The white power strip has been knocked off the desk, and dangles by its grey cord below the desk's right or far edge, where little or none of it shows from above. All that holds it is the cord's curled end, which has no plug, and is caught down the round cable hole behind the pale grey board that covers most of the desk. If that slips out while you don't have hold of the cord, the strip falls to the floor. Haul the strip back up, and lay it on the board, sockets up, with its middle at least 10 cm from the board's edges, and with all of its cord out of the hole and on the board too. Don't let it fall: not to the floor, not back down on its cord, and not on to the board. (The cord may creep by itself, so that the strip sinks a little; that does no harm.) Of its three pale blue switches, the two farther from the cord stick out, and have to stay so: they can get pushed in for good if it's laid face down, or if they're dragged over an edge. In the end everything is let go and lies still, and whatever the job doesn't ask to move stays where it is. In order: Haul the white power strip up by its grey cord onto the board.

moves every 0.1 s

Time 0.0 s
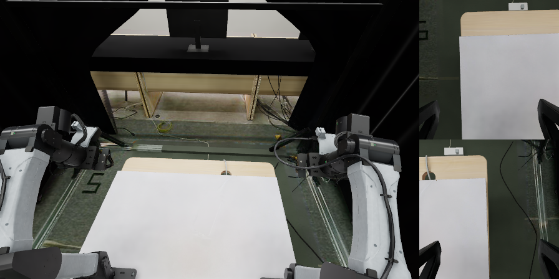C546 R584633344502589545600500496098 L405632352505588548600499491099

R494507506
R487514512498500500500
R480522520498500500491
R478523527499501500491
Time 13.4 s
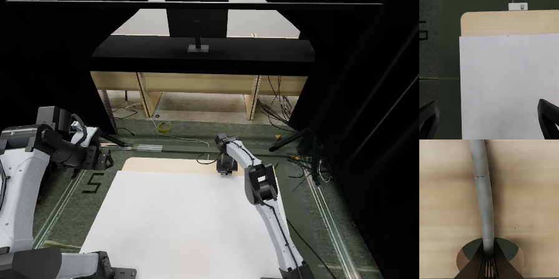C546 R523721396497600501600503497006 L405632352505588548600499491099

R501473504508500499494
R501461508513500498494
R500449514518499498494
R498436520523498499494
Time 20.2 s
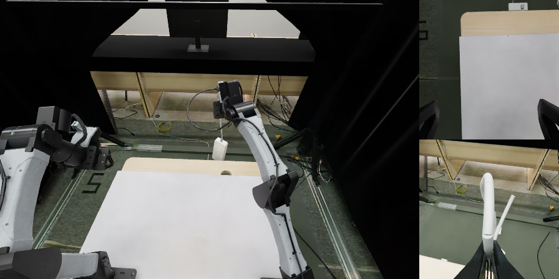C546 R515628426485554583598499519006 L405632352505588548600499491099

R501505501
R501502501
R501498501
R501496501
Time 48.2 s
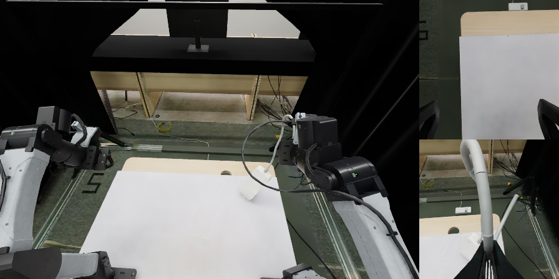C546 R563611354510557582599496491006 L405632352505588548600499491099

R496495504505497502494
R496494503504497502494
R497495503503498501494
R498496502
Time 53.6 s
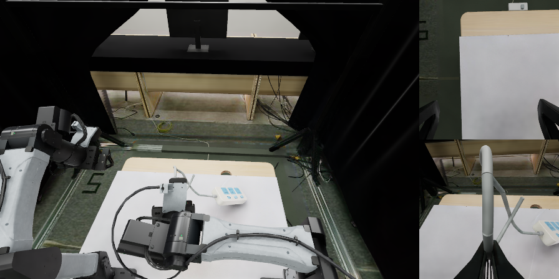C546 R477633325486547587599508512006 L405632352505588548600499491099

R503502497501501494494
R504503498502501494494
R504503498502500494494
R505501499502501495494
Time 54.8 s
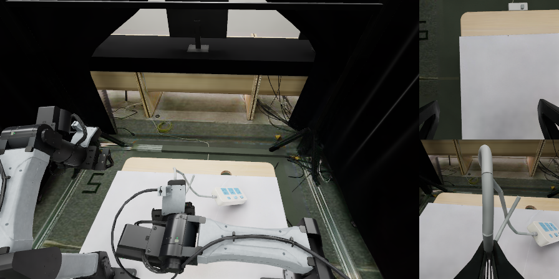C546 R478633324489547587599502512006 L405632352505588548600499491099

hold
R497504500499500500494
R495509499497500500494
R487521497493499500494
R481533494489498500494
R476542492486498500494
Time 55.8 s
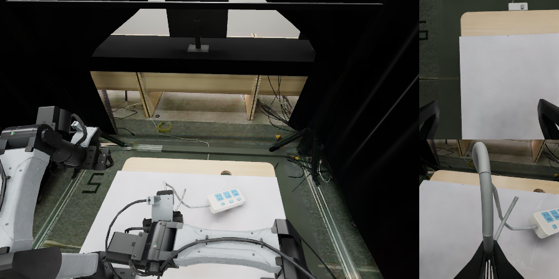C546 R469650322490559580599498514006 L405632352505588548600499491099

R479531498488497501494
R478536502489496497494
R478538506491495494494
R480533506492495495494
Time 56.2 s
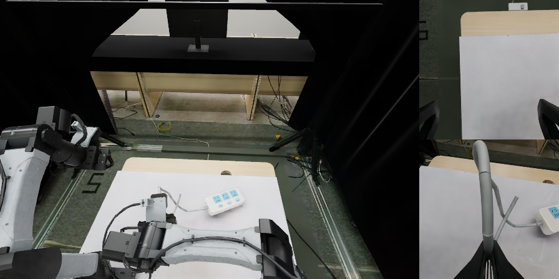C546 R465658322491563577599496516006 L405632352505588548600499491099

R479536507492494493494
R478537509492493492494
R480531508493493494494
R480536508493493492494
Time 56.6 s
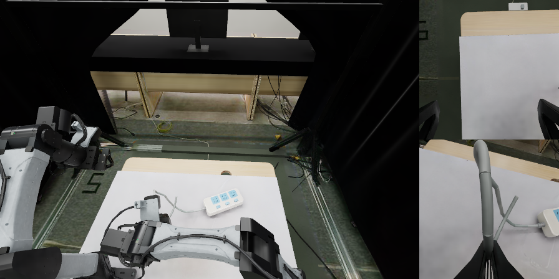C546 R459669326494567574597486521006 L405632352505588548600499491099

R480539508493492491494
R482532506494493493494
R483536506493493492494
R484538506493493492494
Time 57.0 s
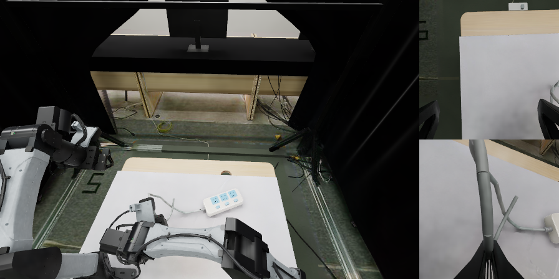C546 R455678328496568573594477526006 L405632352505588548600499491099

R483541506493493492494
R486544505492493491494
R488539503492494492494
R490532502493495494494
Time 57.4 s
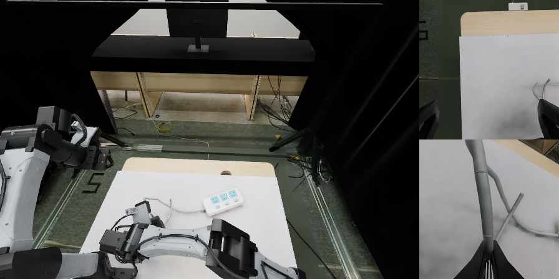C546 R451688330499570572589468532006 L405632352505588548600499491099

R492527502493496496494
R493525502493496496494
R494524502493497497494
R495524501493497497494
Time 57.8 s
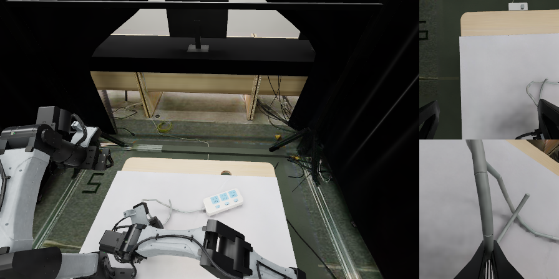C546 R450691331500570571587465535006 L405632352505588548600499491099

R496522500493498498494
R496522500493498498494
R495522500493498498494
R496522500493498498494
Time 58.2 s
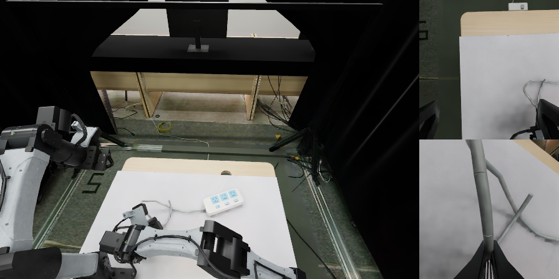C546 R449694331501570571585463536006 L405632352505588548600499491099

R497520500493499499494
R498518500493499499494
R498516499493500500494
R499516499493500500494
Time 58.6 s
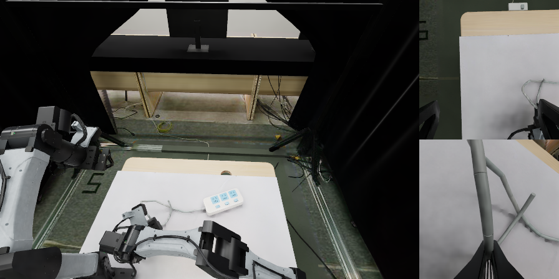C546 R448695331501570571585462537006 L405632352505588548600499491099

R499516499493500500494
R500516499493500500494
R500515499493500500494
R501513498494500499494
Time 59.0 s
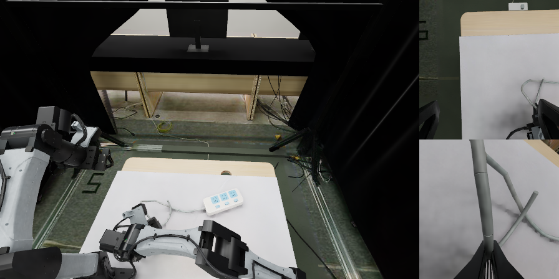C546 R448696331500572569585464538006 L405632352505588548600499491099

R502512498496500498494
R503510498497500498494
R504508498498500498494
R504507499
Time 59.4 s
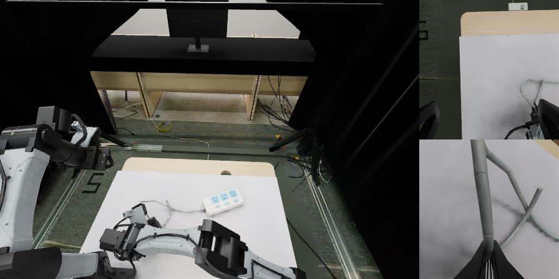C546 R447697331499574567585466539006 L405632352505588548600499491099

R505506499
R504506499
R504505500
R504504500
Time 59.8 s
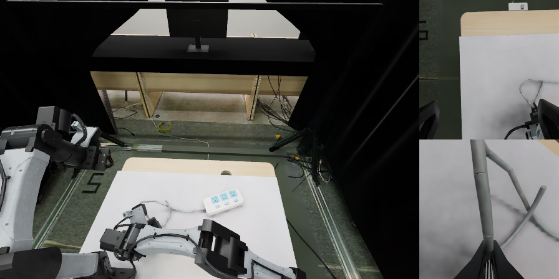C546 R447698331499574567586466539006 L405632352505588548600499491099

R504504500
R504503500
R504502500
R504502500
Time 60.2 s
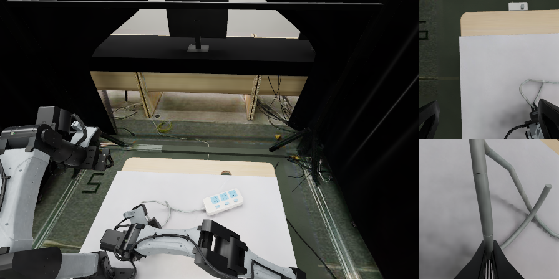C546 R447698331499575567586466539006 L405632352505588548600499491099

R503501500
R503500500
R502500501
R502500501
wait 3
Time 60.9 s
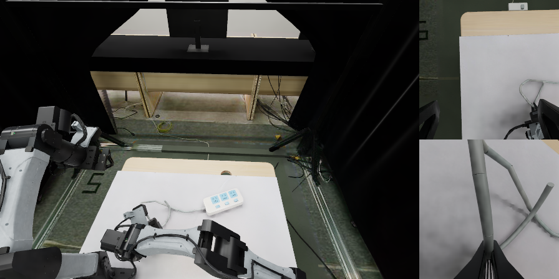C546 R447699331499575567585466539006 L405632352505588548600499491099

hold
hold
hold
hold
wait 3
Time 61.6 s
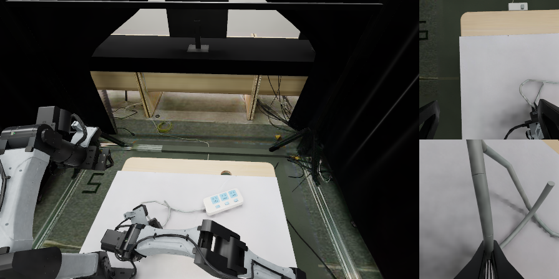C546 R448699331500575566585465539006 L405632352505588548600499491099

R500499501500500500530
R500499501500500500530
R499498501500500500521
R492489498501499504500
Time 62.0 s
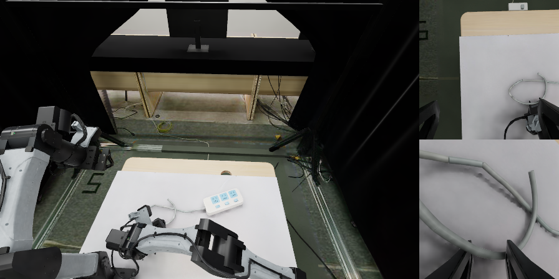C546 R452703332506576565583460539035 L405632352505588548600499491099

R486481496502498508500
R486481497502498508500
R488475496502499507500
R490469494502499506500
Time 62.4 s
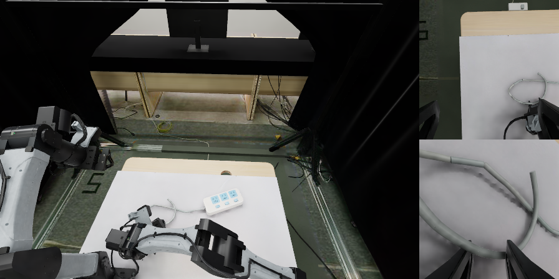C546 R451703332506575565583460539035 L405632352505588548600499491099

R494455490502499506500
R498444488502499506500
R505434488502500505500
R509430489501500504500
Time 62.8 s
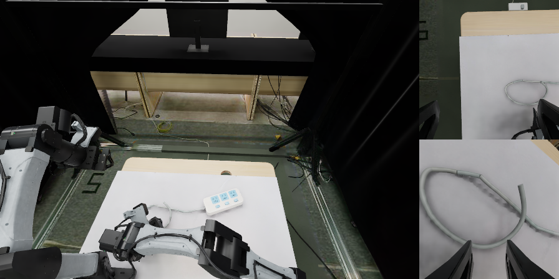C546 R451691329503575566584463539035 L405632352505588548600499491099

R515430490501500503500
R521434490
R524437489
R524439490
